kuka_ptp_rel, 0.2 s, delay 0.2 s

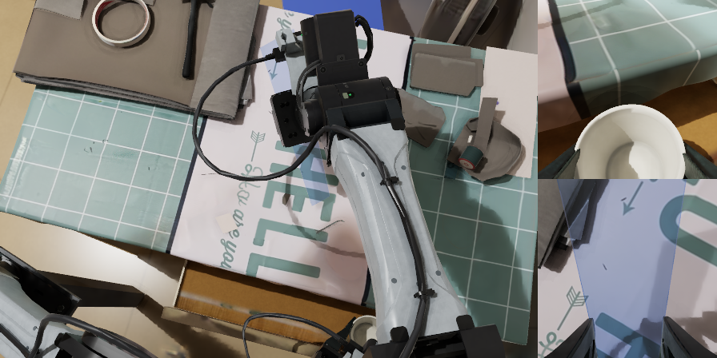R joints 41 141 126 -53 -8 -6, 411 80 76, 19 35 -92, 76 -64 -9, 42. L joints -83 147 96 -20 -61 -71, 203 -160 -24, 89 -5 -45, -5 -100 2, 52. Camera 163 -23 767, 20 12 -97, 52 -85 0

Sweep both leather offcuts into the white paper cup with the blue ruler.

R: GRIP(30.4)
L: PTP_REL {A1 0.11, A2 -0.20, A3 -0.46, A4 0.67, A5 0.05, A6 0.43}
L: GRIP(49.9)
